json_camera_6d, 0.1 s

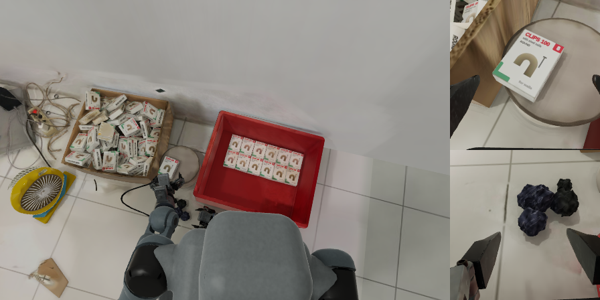R -141 313 1345, -73 6 69, 21 -93 30, 66. L -255 108 1299, -12 -48 87, 99 -16 5, 101. Camera 1466, 0 -31 -95
{"right": {"position": [-0.141, 0.313, 1.345], "rotation": [-0.655, -0.366, -0.661, 0.211, -0.929, 0.305], "gripper": 0.066}, "left": {"position": [-0.255, 0.108, 1.299], "rotation": [-0.118, -0.861, -0.495, 0.985, -0.164, 0.049], "gripper": 0.101}}

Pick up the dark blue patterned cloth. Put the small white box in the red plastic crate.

{"right": {"position": [-0.145, 0.314, 1.354], "rotation": [-0.660, -0.364, -0.657, 0.210, -0.929, 0.304], "gripper": 0.065}, "left": {"position": [-0.256, 0.109, 1.303], "rotation": [-0.122, -0.864, -0.489, 0.984, -0.170, 0.054], "gripper": 0.101}}
